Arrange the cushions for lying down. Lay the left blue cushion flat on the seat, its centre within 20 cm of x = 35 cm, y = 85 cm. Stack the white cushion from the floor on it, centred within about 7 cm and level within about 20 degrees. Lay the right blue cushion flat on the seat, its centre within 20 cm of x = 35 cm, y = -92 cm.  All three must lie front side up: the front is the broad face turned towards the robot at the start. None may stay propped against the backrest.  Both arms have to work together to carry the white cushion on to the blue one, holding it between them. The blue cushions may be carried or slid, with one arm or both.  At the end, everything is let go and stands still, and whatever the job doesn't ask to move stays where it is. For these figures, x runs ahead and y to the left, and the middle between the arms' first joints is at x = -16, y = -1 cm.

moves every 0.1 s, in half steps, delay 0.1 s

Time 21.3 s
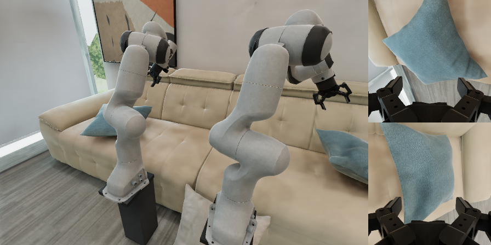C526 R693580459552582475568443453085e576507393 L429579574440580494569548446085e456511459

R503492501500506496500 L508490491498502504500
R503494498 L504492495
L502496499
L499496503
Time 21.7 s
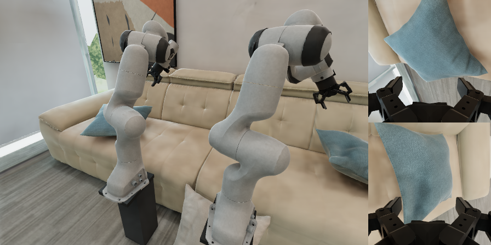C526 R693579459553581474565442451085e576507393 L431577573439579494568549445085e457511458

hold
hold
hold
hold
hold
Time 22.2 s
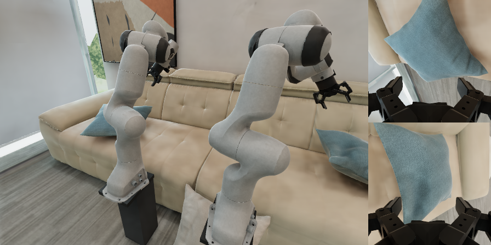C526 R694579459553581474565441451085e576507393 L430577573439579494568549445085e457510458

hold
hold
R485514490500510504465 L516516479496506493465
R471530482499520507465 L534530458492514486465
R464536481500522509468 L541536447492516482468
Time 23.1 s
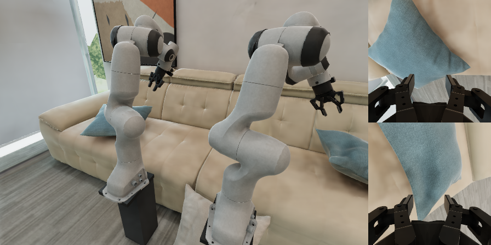C526 R685588453540584463557446438050e576507394 L440586560450586494565533432050e450504449

R463536479500522509500 L539534448492516482500
R465534479500522509500 L538538449492516482500
R463534479500522509500 L539538448492516482500
R464534481502522508500 L539538448490514483500
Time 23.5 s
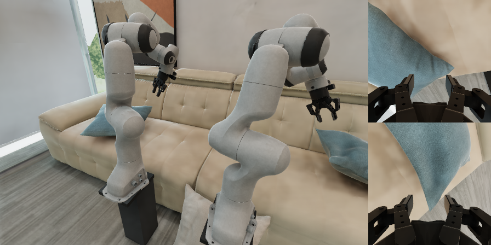C526 R678595448529586458549449429050e576508395 L449593550460591493560520422050e444501443

R465536479500522509500 L540536450490514483500
R465536479500522509500 L542538449490516483500
R465536479500524509500 L540536450490516483500
R465534479502524508500 L539536448490514483500
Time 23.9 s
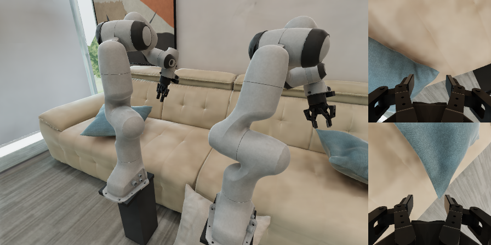C526 R671602444516587454539451422050e577508396 L457600540470595490552507415050e440500438

R465534479502522508500 L539536448492514482500
R465536479502522508500 L539538448491516480500
R463536479500522509500 L541538447490516483500
R464534481500522509500 L540536450490514483500
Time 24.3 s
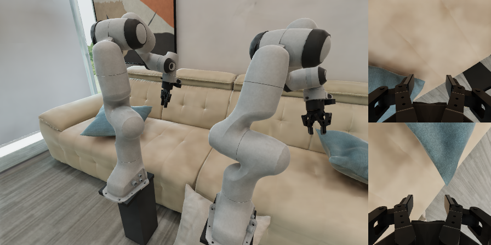C526 R664610439504588453528454416050e578509396 L465607529481597485542495409050e437499435

R466534480500522509500 L542536449490514483500
R465534479502522508500 L541536447491514480500
R465536479502524508500 L539536448490516483500
R463536479502524508500 L542536449490516483500
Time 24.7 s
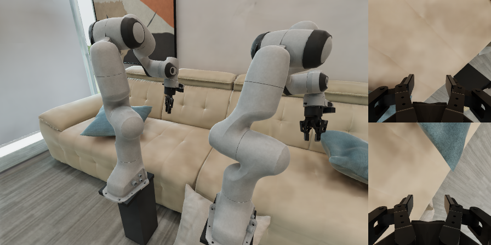C526 R656617435491588453516455412050e579509396 L473614519490597480531483406050e436498434

R464536481502522508500 L542536449490514483500
R466536480500522509500 L540536450492514482500
R466536480502522508500 L539536448490514483500
R466536480502522508500 L541534447490514483500
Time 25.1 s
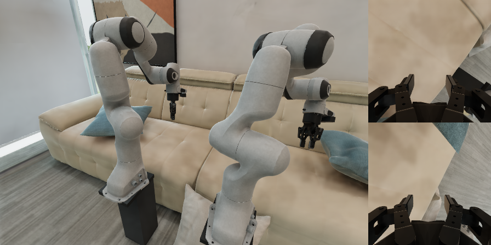C526 R649624431478587456504455411050e580509395 L481622508499596473517474405050e436498433

R464534481502524508500 L540536450490514483500
R464534481502524508500 L541538451490514483500
R467534482502522508500 L540538450490514483500
R466536480502522508500 L541536451490514483500
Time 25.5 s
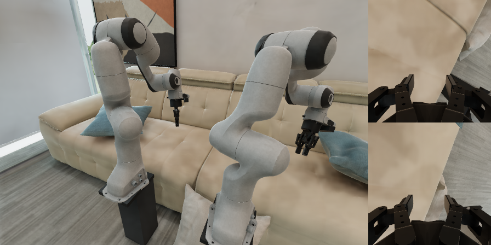C526 R642631426466585461491455411050e582510394 L489628497507593465503465406050e439499434

R464536481502524508500 L540538450490514483500
R466536480502522508500 L540538450490514483500
R466536480502522508500 L540538450490514483500
R464536481502522508500 L540536450490514483500
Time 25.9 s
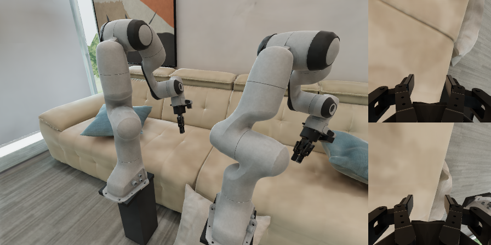C526 R635638422455583467479455413050e583510394 L497636487514589457488458410050e445500436

R466536480502522508500 L540536452490514483500
R467536478503520505500 L538538449493514483500
R466536473503520505500 L532538447493514483500
R465536471503518505500 L529538445494512485500
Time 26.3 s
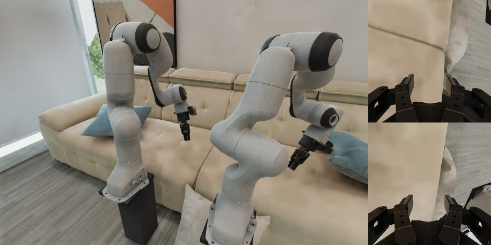C526 R628645417446580475468454417050e585511393 L505643476519584449473455415050e452501439

R467536461505514504500 L517540445495508487500
R471538457505510502500 L508542440497508490500
R468538451504508500500 L499542441500506491500
R470534451506504499500 L491538443502502495500
